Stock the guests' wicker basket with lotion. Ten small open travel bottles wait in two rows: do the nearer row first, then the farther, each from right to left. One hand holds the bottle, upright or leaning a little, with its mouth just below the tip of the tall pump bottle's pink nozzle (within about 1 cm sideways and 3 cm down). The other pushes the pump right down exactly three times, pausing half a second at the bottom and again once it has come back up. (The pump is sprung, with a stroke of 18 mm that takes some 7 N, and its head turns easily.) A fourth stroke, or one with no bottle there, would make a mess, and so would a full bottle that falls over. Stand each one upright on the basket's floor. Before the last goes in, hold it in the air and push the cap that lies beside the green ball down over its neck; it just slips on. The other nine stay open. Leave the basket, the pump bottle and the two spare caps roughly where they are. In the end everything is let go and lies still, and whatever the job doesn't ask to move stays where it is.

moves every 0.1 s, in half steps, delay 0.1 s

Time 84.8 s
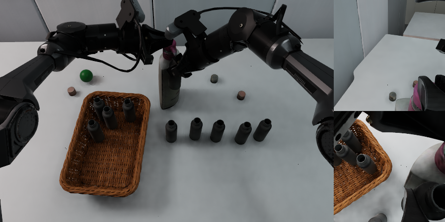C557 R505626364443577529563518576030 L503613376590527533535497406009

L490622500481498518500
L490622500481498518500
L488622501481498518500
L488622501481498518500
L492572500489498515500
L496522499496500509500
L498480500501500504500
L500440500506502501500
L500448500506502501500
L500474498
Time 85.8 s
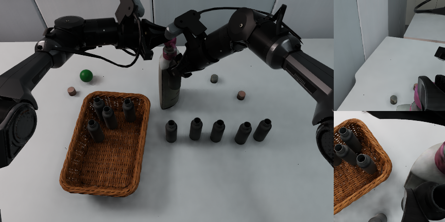C557 R505626364443577529563518576030 L504607376590527534535500406009

L498496498
L500494500
L500492500
L500490500
L498524500496498503500
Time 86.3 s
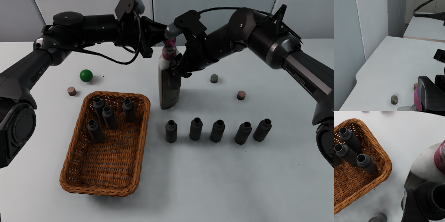C557 R505626364443577529563518576030 L503608376590528533535500406009

L496560501491498506500
L494588501488498509500
L492608502486498511500
L492628500482498514500
L490646500479498517500
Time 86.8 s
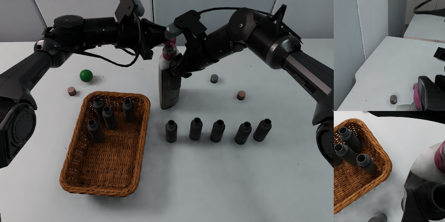C557 R505626364443577529563518576030 L503610376590527534535499406009

L490644500479498517500
L490634500479498517500
L490626500481498516500
L490622500481498518500
L489624498481498518500
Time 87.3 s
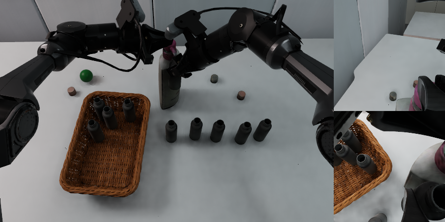C557 R505626364443577529563518576030 L503613376590527533535497407009

L489624498481498518500
L489622498481498518500
L489624498481498518500
L492574500488500513500
L496524499496500509500
L497484496501500504500
L502440498508502500500
L502452498506502499500
L500482498
